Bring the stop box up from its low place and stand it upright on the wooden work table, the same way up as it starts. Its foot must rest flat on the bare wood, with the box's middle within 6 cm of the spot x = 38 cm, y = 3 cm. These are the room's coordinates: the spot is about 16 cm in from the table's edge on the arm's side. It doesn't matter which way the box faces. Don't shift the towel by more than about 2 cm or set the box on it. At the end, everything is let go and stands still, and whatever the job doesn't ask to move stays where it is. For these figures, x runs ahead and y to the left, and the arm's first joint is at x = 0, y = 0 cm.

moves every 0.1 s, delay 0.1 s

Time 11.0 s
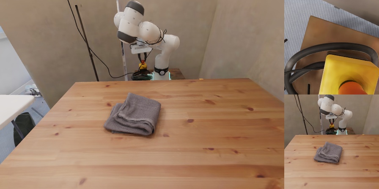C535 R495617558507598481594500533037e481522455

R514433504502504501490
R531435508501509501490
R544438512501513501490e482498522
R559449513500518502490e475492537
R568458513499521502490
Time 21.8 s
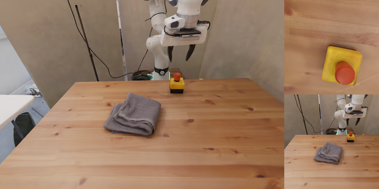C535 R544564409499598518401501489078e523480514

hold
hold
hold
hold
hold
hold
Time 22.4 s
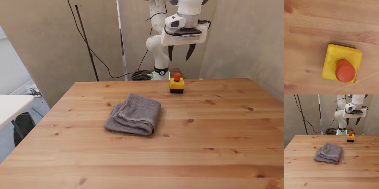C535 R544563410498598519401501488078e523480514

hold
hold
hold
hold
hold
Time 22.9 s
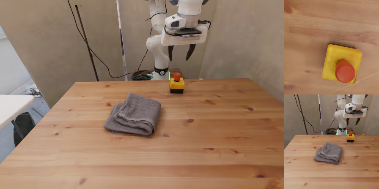C535 R544563410498598519401500489078e523480514

hold
hold
hold
hold
hold
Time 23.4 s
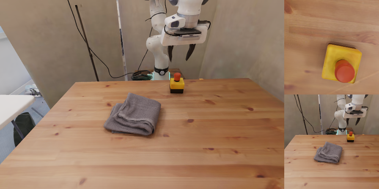C535 R544563410498598519401500489078e523480514

hold
hold
hold
hold
hold
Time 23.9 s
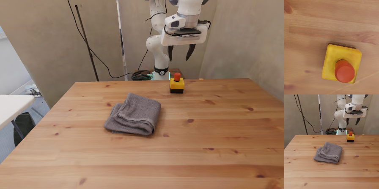C535 R544563410498598519401500489078e523480514

done
